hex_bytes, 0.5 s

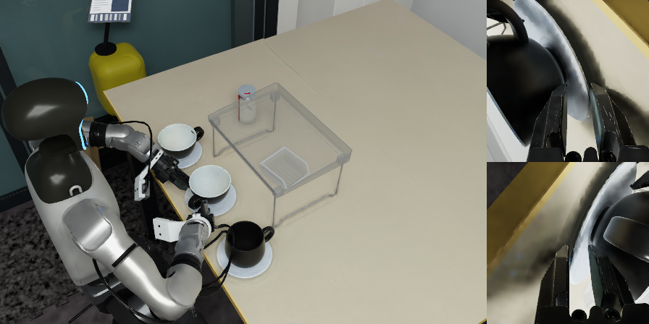R -87 1004 758, 9 57 81, -11 -81 58, 15. L -133 1002 842, 75 58 -31, -47 80 37, 17. Camera 1020, 0 73 68, 100 -1 0

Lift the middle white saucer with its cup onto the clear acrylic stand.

8017FA7FB80780B7F2FFF8018017FA7FA7EE7FDFFF
